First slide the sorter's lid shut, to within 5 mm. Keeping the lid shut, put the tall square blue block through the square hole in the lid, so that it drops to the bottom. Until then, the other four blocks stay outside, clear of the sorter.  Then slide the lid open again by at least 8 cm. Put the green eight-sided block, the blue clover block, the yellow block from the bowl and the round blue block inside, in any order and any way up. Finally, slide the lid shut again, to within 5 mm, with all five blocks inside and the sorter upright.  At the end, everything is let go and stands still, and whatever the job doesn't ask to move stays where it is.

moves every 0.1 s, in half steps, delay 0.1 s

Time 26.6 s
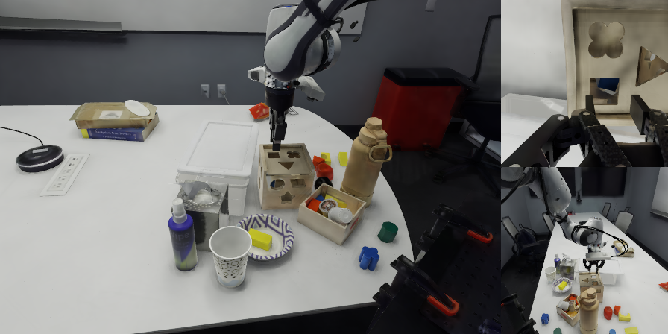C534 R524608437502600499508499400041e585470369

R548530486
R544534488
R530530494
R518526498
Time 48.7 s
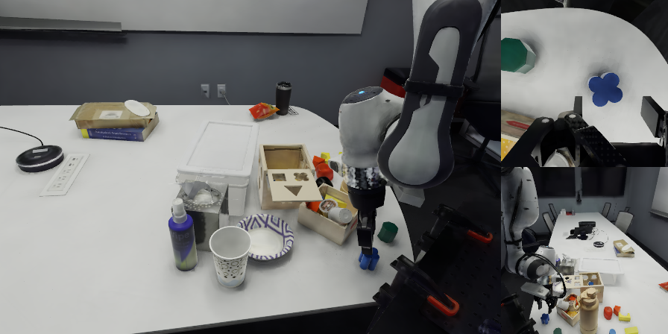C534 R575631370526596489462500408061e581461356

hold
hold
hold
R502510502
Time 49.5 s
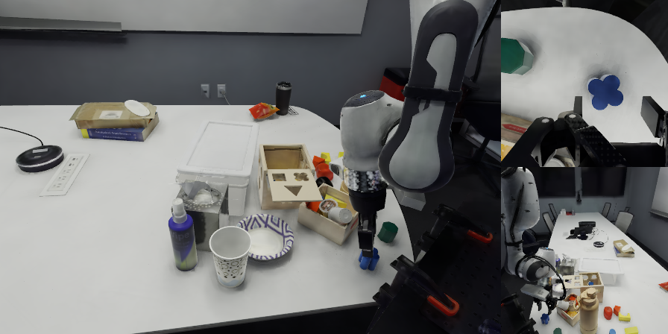C534 R576633369526596489462499407061e580463357

R518554496
R510538498
R504520502
R498508504
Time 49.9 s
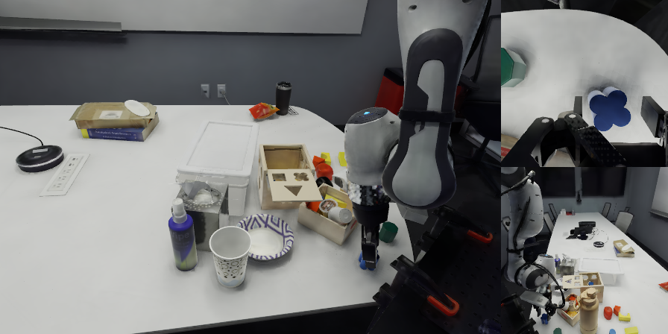C534 R579640368526596489463499407061e576470360

R498502506
R498500506
R498500506
R500500504
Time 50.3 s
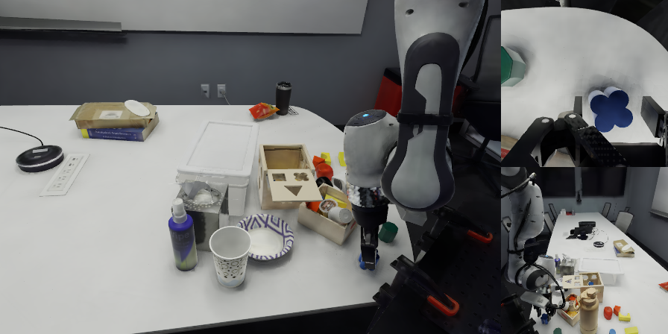C534 R579641368526596489463499407061e575471360

hold
hold
hold
hold
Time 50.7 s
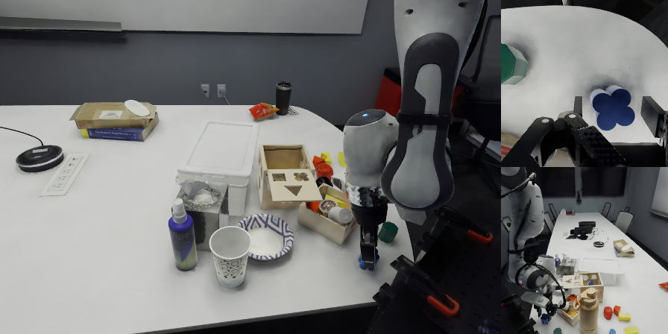C534 R579641369526596489464500407061e575471360

R500500498500502498460
R500500498500502498460
R500500498500500498460
R500498498500500498460
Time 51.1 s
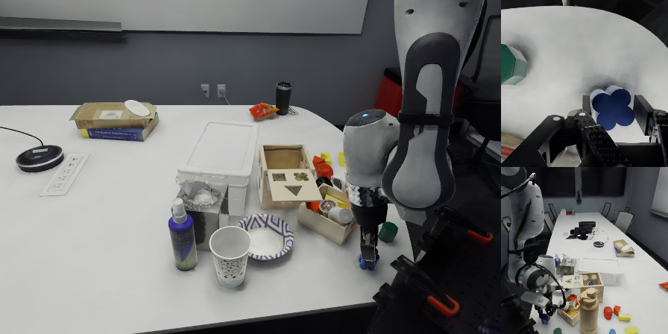C534 R579641369526596490463500407043e575471360

R500498500500500498461
R500498500500500498461
R502498500500500498461
hold
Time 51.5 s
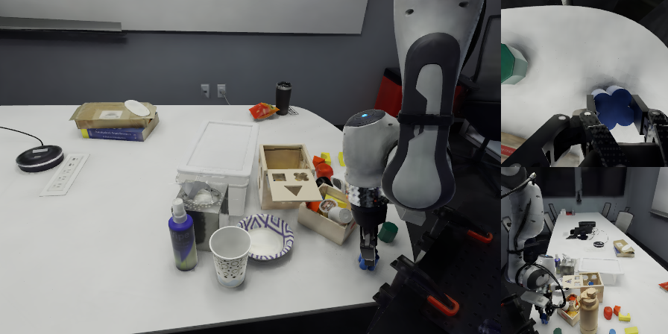C534 R579641369526596490463500407039e575471360

hold
hold
R502486496
R504474492
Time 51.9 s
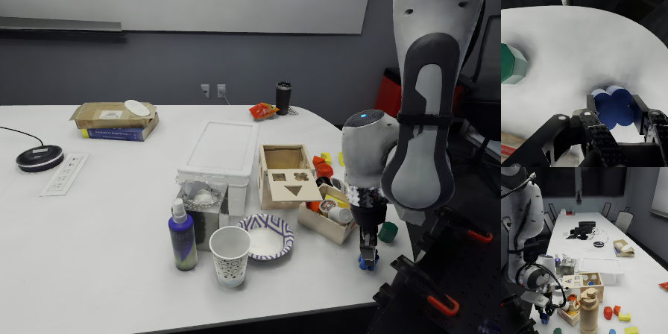C534 R579641369527596490463500407039e574471360

R498456494
R494438498
R484410506500504502490
R474388512500506504490
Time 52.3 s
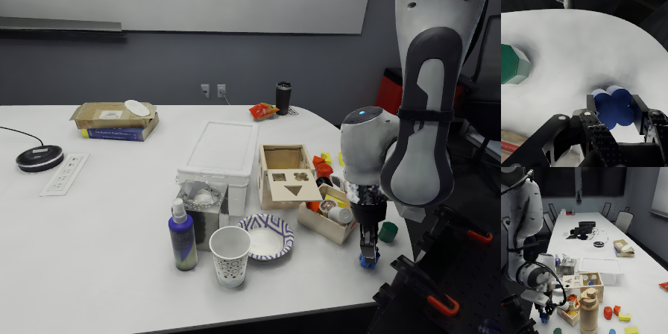C534 R579638369528595490463501407039e576468358

R464356518500510506490
R460330524498514508490
R452320544498520508490
R446318560498520510490
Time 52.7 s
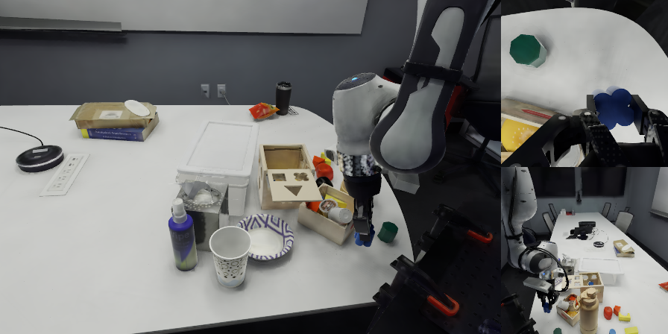C534 R573622374528595490459502409039e586455352

R433342583500522510490
R419370601500522510490
R407412619498522510490
R399446631496522510490
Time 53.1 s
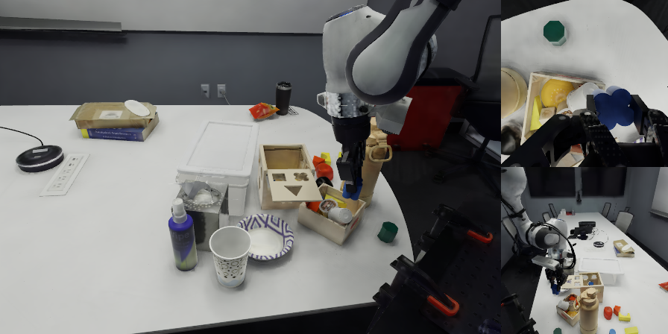C534 R563599387525596490449504414039e598445343

R393478641496522510490
R389502647494522508490
R387522651494522508490
R383532655494524508490
